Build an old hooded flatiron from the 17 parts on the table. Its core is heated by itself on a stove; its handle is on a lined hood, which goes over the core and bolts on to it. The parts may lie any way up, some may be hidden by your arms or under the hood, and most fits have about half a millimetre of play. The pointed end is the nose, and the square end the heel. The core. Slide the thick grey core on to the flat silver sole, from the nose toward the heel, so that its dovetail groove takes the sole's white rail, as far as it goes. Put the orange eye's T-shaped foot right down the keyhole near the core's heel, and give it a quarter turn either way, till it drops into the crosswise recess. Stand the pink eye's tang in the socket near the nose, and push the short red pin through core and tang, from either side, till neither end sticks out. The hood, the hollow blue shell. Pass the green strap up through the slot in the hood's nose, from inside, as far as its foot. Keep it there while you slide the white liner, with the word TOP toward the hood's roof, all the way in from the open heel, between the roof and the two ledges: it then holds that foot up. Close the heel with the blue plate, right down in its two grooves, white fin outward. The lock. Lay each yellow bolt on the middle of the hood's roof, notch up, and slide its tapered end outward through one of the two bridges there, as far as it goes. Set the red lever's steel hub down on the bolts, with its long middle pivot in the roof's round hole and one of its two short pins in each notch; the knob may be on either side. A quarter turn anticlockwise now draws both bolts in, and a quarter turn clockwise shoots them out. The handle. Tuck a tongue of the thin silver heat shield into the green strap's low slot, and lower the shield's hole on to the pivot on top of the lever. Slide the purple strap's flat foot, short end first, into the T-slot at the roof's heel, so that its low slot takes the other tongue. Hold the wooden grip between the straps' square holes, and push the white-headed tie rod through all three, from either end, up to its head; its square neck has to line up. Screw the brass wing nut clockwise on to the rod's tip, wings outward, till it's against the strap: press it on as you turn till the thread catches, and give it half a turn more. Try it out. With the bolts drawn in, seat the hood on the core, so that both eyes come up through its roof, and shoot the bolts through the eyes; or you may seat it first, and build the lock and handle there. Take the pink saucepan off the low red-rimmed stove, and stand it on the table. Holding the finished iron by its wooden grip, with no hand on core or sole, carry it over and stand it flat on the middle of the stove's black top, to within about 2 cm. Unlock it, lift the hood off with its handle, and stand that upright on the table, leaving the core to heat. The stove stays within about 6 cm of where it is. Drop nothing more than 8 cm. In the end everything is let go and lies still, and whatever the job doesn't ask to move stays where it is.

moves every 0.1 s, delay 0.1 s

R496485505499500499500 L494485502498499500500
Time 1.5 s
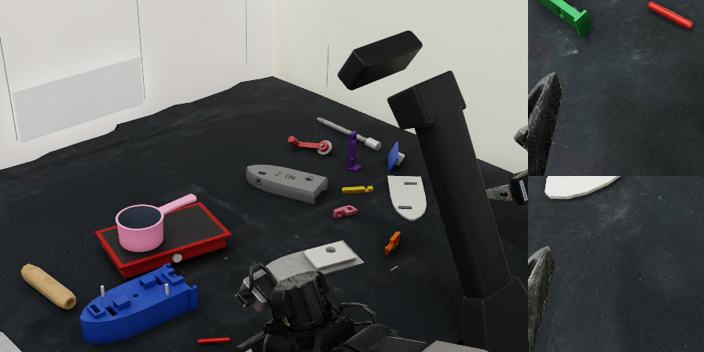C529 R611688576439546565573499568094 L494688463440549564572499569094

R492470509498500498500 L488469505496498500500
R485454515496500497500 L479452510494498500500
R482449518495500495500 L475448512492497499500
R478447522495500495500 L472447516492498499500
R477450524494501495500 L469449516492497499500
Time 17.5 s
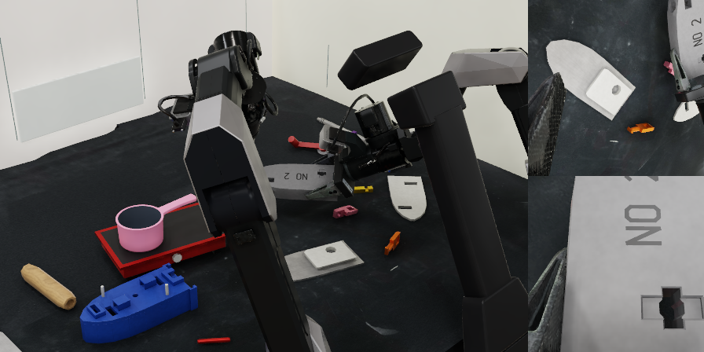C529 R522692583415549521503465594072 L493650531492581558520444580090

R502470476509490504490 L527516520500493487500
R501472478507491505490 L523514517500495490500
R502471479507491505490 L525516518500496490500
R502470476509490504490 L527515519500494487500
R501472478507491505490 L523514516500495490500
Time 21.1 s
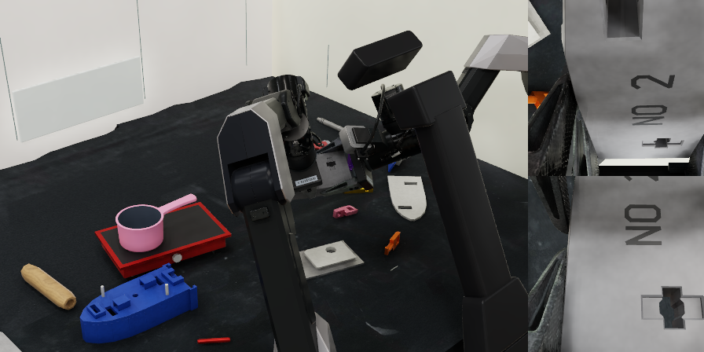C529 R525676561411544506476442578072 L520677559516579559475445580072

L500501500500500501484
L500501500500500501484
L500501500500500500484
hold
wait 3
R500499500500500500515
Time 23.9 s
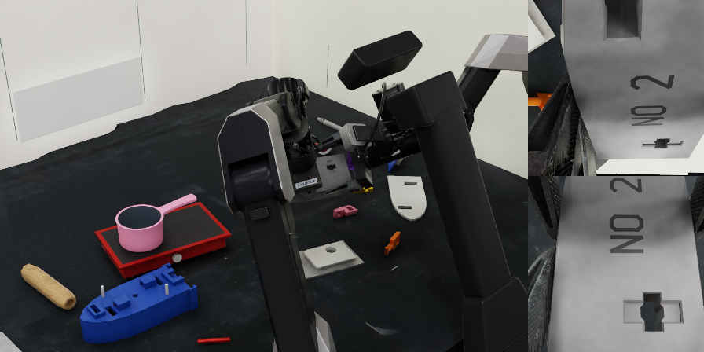C529 R525675561410543506477442578087 L520678559516580558475446580072

R516492500
R513490499
R513492499
R512492499
R510492500
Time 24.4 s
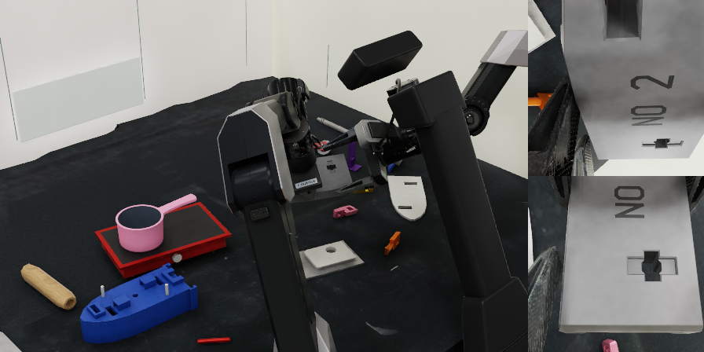C529 R532672561410544506477441578087 L520678559516580558475446580072

R509493500
R508494499
R508495499
R508495499
R506496499
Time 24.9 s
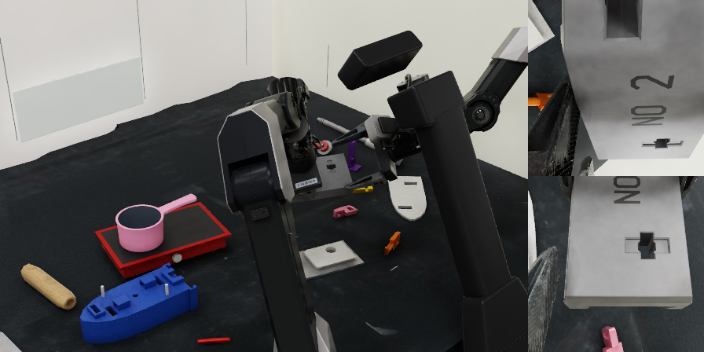C529 R535670561410543507477441578087 L520678559516580558475446580072

R503496499
R501498499
hold
hold
hold
R500500500495502499482 L496506494495499499490
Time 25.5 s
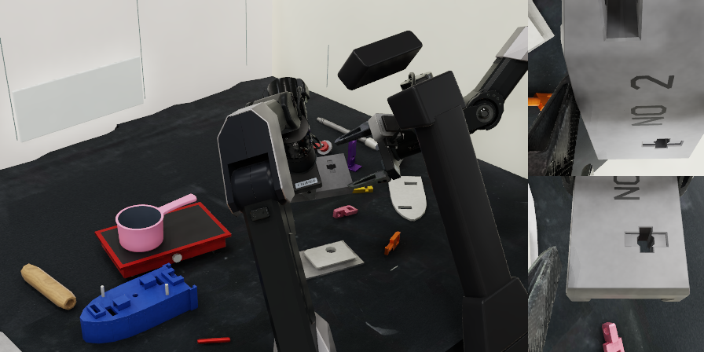C529 R536670561410543506477441578087 L520678559516580558475446580072

R500502500490504498482 L491512487491498498490
R501505500487506497491 L487520481487497496490
R500505500485507496500 L487526477484496495490
R500506500484507496500 L486528475483496495490
R500506500484508496500 L486528475483496494490
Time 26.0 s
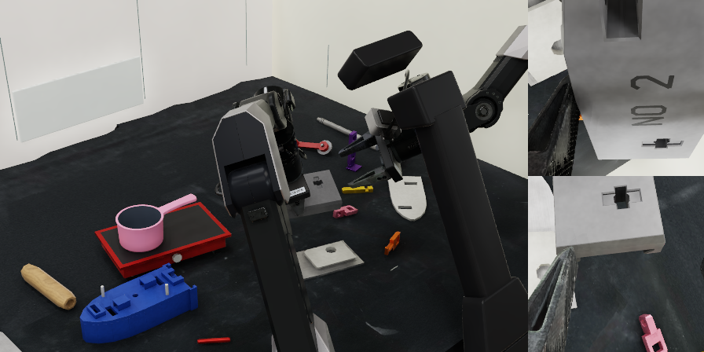C529 R537672560413549504484464592070 L513685550517589543468464588072

R500507500484508495500 L486529475482496495490
R500508500484509495500 L486529475482496495490
R500507501485509495500 L488529475482496494490
R500508500485509495500 L488529476482496494490
R499507501486509496500 L492534482486498496490
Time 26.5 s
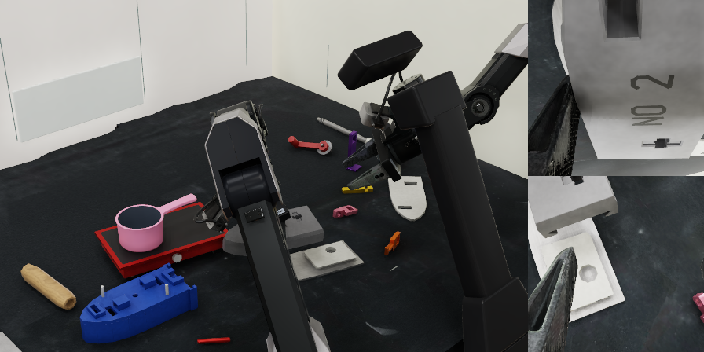C529 R538675560417556502499495600070 L505696539522596519458492591072

R500508500487508495500 L496540487490499497490
R500506500491505496500 L501532489493500497490
R499505501491506497500 L504518491495501498490
R500506501487510496500 L503507495497501499490
R500508500485511494500 L503503496
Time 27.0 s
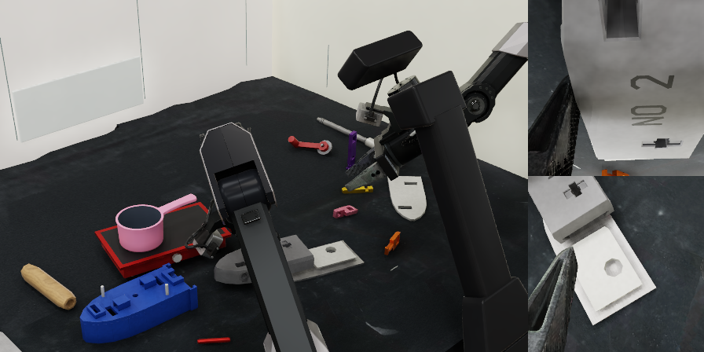C529 R539678559421561500513517598070 L502706536523597512456499590072

R500508500486510494500 L503503496
R499508500487510495500 L503503496
R500508500486511495500 L503503496
R500508500486511494500 L503503497
R500508501487511494500 L502503498
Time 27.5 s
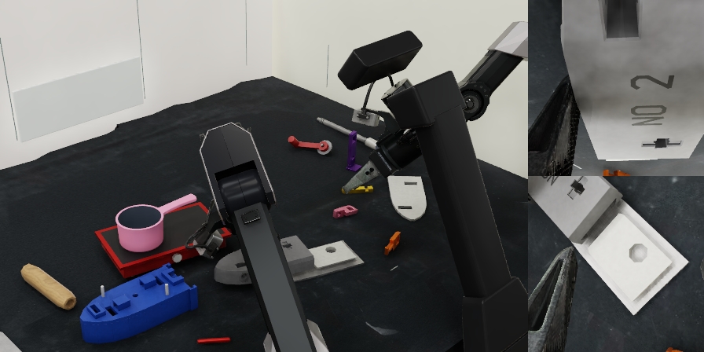C529 R539681559426567498532538587070 L502706536523597511456500590072

R500508500487511494500 L502502498
R500508500487512494500 L502501499
R500508500487512494500
R500508500487512494500
R500508500487512494500
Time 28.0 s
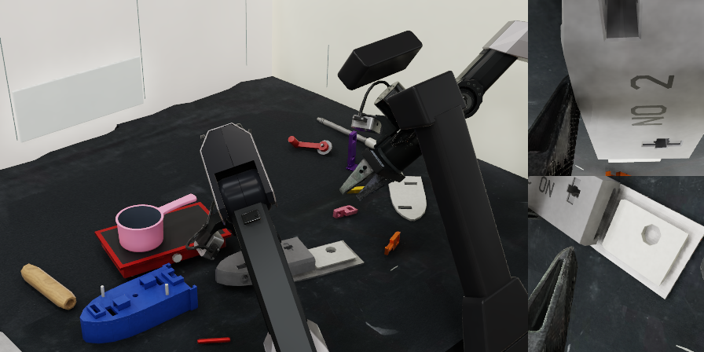C529 R540684559432573496554554565070 L503707535523597511457501590072

R499508500488512494500
R500508500488513494500
R500508500488513494500
R500508501489513494500
R500508501489513494500
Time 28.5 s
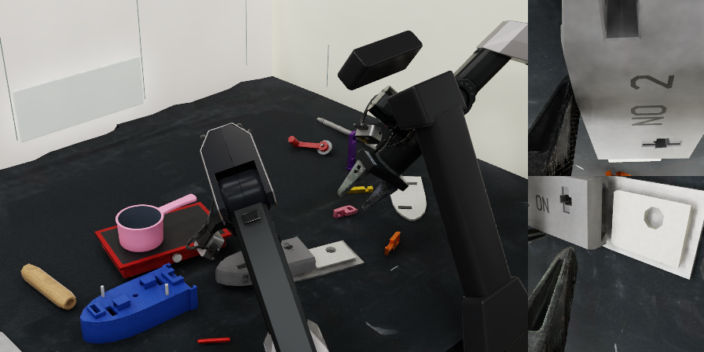C529 R541688558438578494573560534070 L503707535523597511457501590072

R500509500489513493500
R500509500489513493500
R500508500489513493500
R500508500489514493500
R500508500490514494500
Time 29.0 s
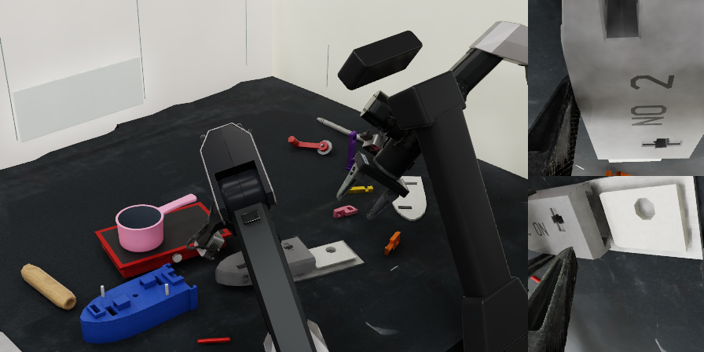C529 R542691558444583492583556505070 L503707535523597511457501590072

R500508500490514494500
R500508500490514493500
R500508500490515493500
R500509500490515493500
R500509500491514493500
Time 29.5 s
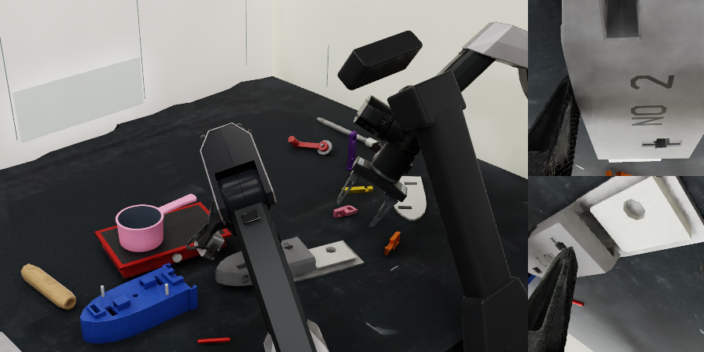C529 R543694557451586490585545471070 L503707535523597511457501590072

R500508500491515493500
R500508500491515493500
R500509500492515493500
R500509500492515493500
R501509500492515492500
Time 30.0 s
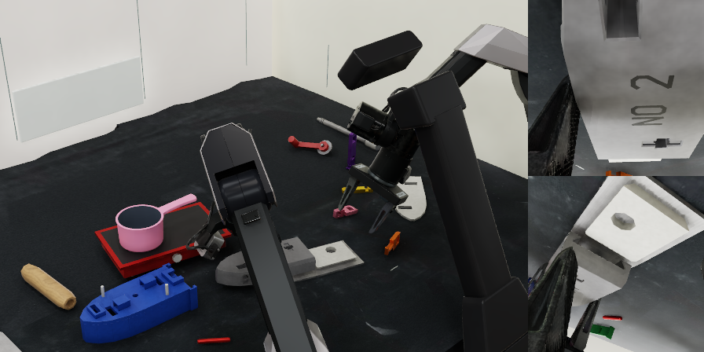C529 R544697557458590488575527440070 L503707535523597511457501590072

R501508500492516492500
R500508500493516493500
R500508500493515493500
R500509500493515492500
R500509501493516492500
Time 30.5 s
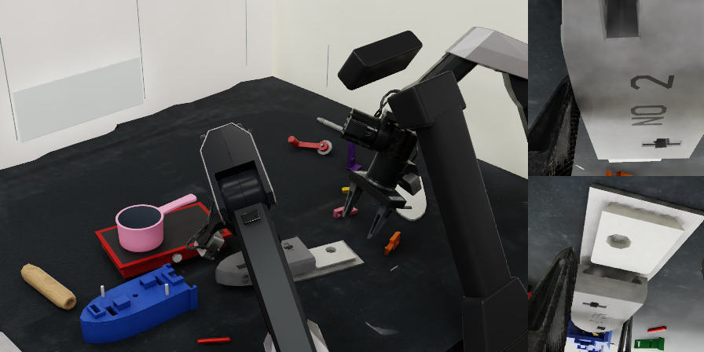C529 R545700556465593486558510419070 L503707535523597511457501590072

R500512501495511495500
R499513501498505497500
R499512500499503498500
R501512500499503498500
R501511500499503498500
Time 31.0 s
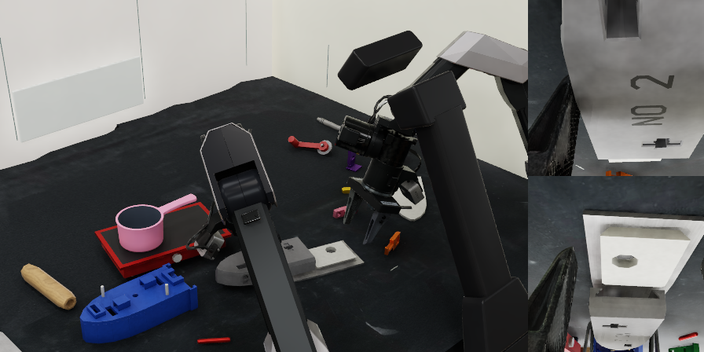C529 R544704556468594485546502411070 L503707535523597511457501590072

R501511501499503498500
R501511500499503498500
R501508500
R500505500
R500503501
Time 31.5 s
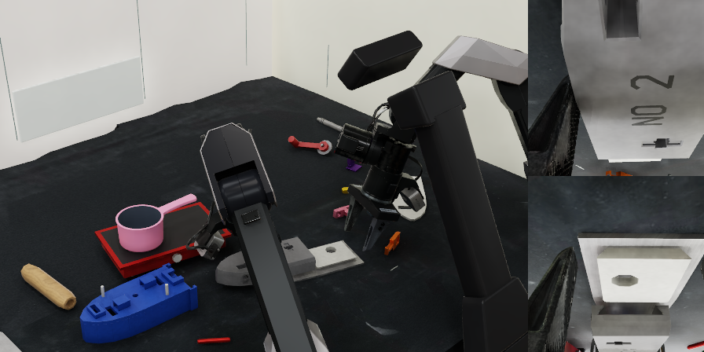C529 R545707556469594485543500410070 L503707535523597511457501590072

R500502501
R500502501
R500502501
R500502501
hold
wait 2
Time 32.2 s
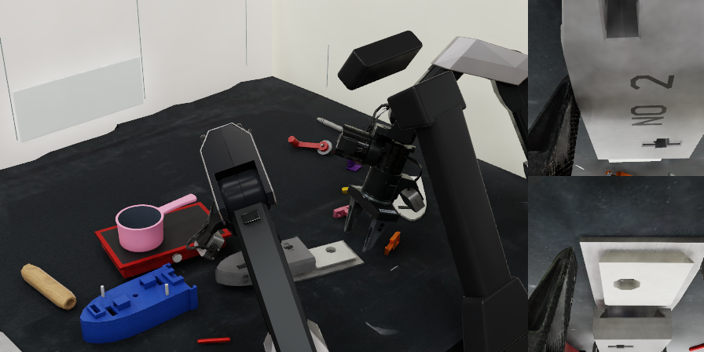C529 R545708556469594485543500410070 L503707535523597511457501590072

hold
R499502498500499500460 L500501498500500499490
R499505495499498500460 L501503497
R500506494499498500460 L501504498500500499490
R500507495500499499464 L502503500
R500504496500499499476 L501501501
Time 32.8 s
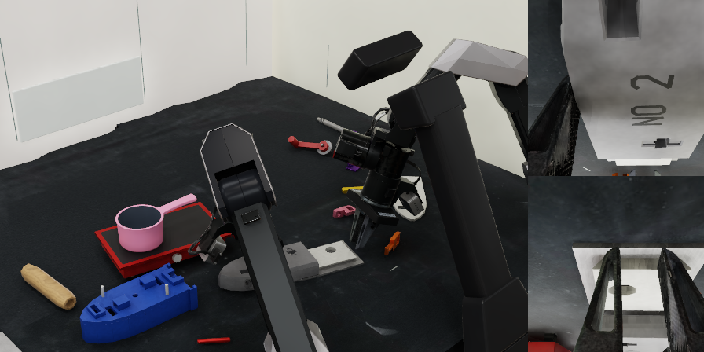C529 R544710555470594484543499410015 L504708534525596509457503590072

R500504498500499500494
R499504500
R500505500
R500505499
R501503500
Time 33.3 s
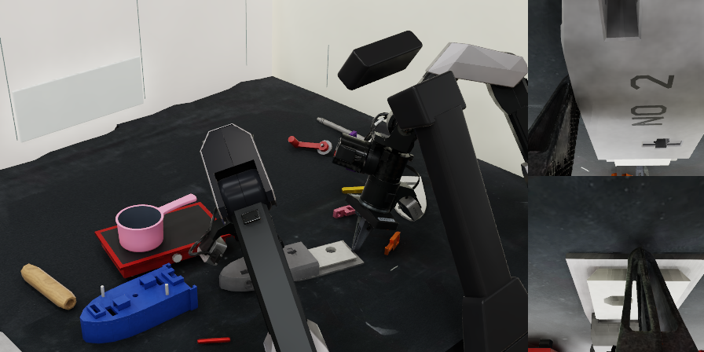C529 R544712554470594484544499410000 L504709534525596510457502590072

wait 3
L501499502
L502499503
L504500503
L504501503
L505502503
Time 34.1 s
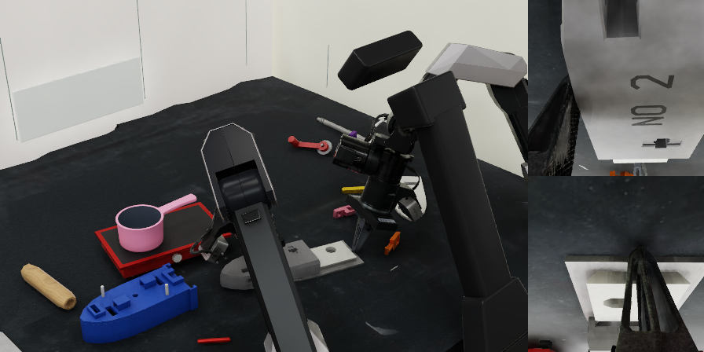C529 R544712554470594484544499410000 L505708535525596510457501590072

L506502503
L507501504
L507501504
L508501504
L509501504
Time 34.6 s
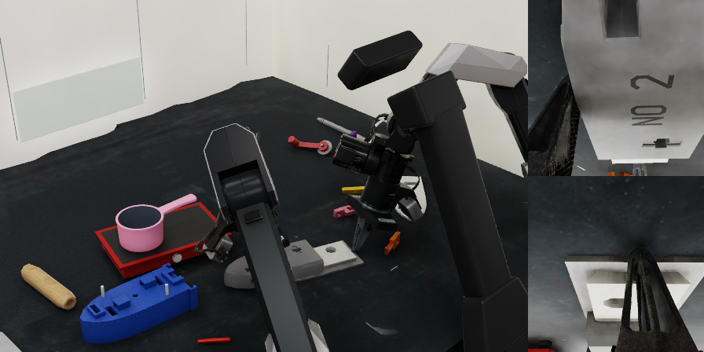C529 R544712554469594484544499410000 L507708536524596510457501590072

L508501504
L509501504
L509501504
L508501504
L508501504
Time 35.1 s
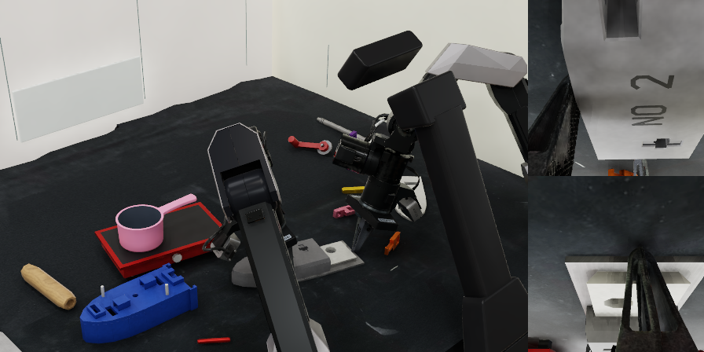C529 R544712554469594484544499410000 L510708537524596510457502590072

L509501504
L509501503
L509501504
L511501505
L512501506
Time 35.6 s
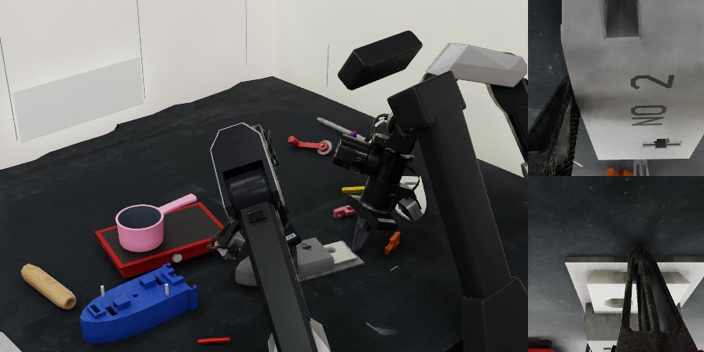C529 R544712554469594484544499410000 L511708538523597509456502590072

L514501507
L517502509501501497490
L517502509501501497490
L518502510501502497490
R498501498 L517501509501502497490
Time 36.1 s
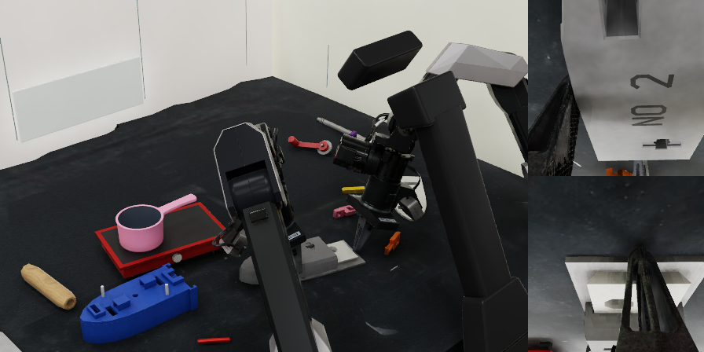C529 R545712555470594484544499410000 L514708539523597509456502590072

R498501499 L513501506501501497490
R499501499 L511501505
R499501498 L510500504
L510500504
L510500504
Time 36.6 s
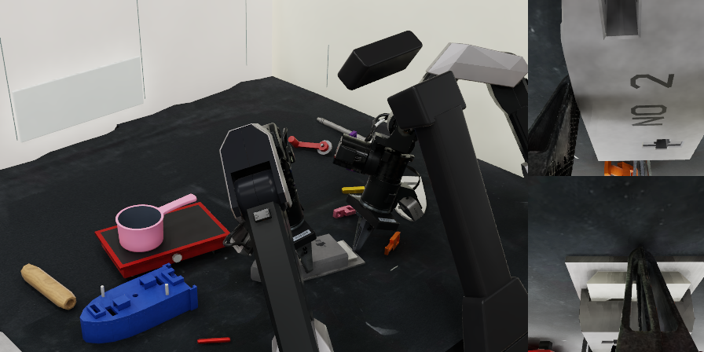C529 R545712555470594484544499410000 L518709541524597510456502590072

L510500505
L509500504
L509501504
L510501504
L509500504
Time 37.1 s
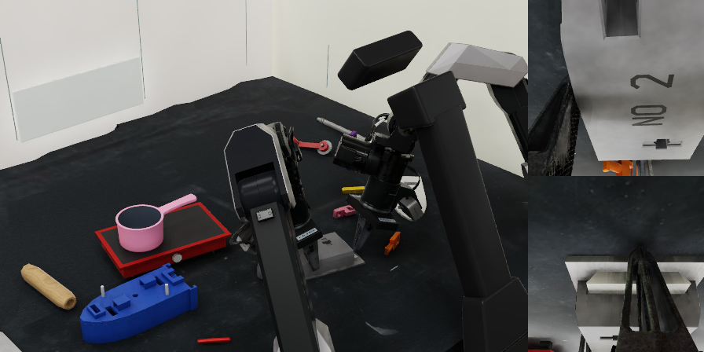C529 R544712555470594484544499410000 L521709543525596510456502590072

L509500503
L509500504
L509501503
L510501504
L511500504
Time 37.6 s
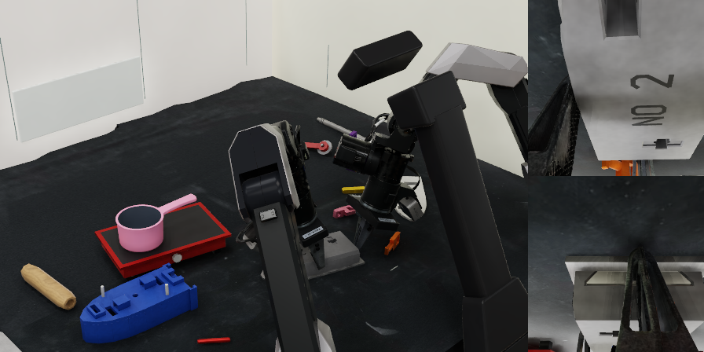C529 R544712555470594484544499410000 L523709543524597510456502590072

L512501505
L512501505
L511500505
L511501505501501497490
L511501505501501497490
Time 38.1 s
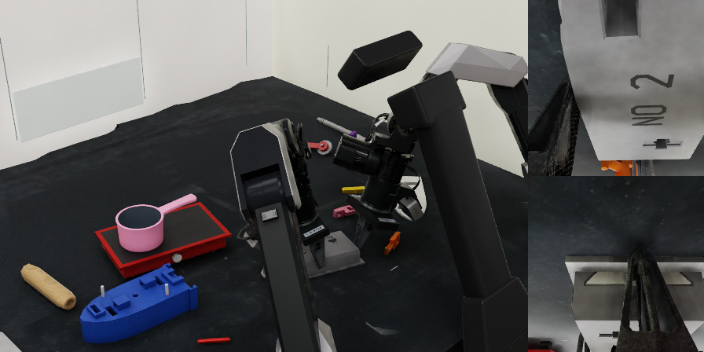C529 R544712555470594484544499410000 L523708543522597509456502590072

L511501505501501497490
L511501505501501497490
L511501505501501497490
L511501505501501497490
R506493502500501499500 L511501505502501497490
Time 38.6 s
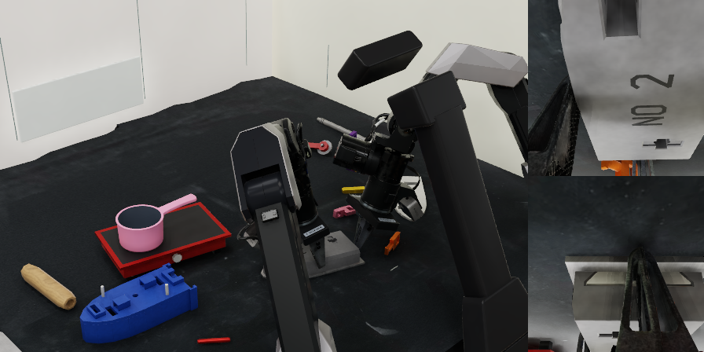C529 R544712555470594484544499410000 L523708543523597508456502590072

R513485506 L511501505502501497490
R516476512500500500540 L513501510501495498490
R513469517500500503540 L508500511499489500490
R504474513500501504538 L504500509500493501490
R504482515500502504518 L503500508500494501490
